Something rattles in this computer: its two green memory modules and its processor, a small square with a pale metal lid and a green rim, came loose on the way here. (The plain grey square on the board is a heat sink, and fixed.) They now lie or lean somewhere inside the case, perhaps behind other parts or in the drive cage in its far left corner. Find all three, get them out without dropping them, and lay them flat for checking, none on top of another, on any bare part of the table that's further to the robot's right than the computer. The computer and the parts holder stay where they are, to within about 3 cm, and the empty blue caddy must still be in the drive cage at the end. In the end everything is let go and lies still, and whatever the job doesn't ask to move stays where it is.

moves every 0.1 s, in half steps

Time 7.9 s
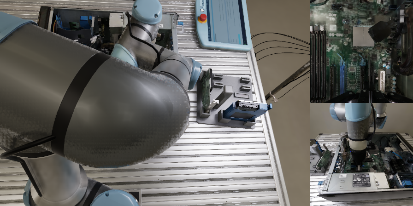C566 R513706376499600509497491600003

R494464480492502500497
R492446460486504500497
R488432450482506500497
R488414434480504500497
R488404428480504500497
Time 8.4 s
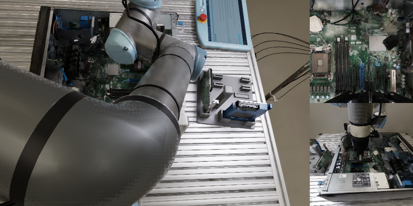C566 R511692365499600496500504600003

R501398422480504500497
R515400422480506500497
R537406422480506500497
R547410422480506502497
R557412422480506502497
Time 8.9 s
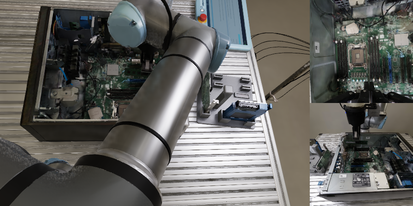C566 R515672349498598482504518598003

R558412424480506500497
R560414424480506500497
R560414424480506500497
R561416422480506502497
R562416424480504500497
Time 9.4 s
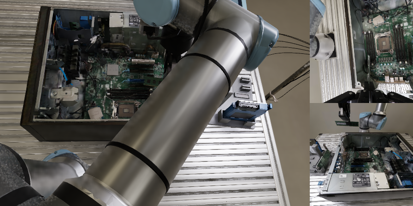C566 R530651330496594465508535593003

R562416424480504500497
R562414424480504500497
R563416422480506502497
R563416422480506502497
R540448452488504500497
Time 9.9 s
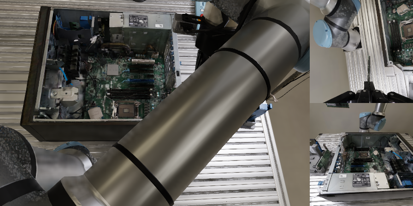C566 R543634314493588452511548587003

R518478480
hold
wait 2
R506506502
R520522504
R542548506
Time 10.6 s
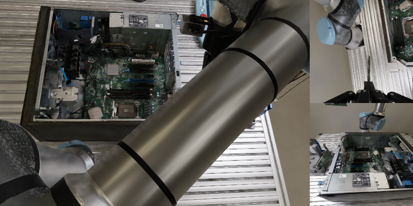C566 R547633312494587451512550586003

R564574504
R580598499502500502497
R592616489
R596632479
R598642465
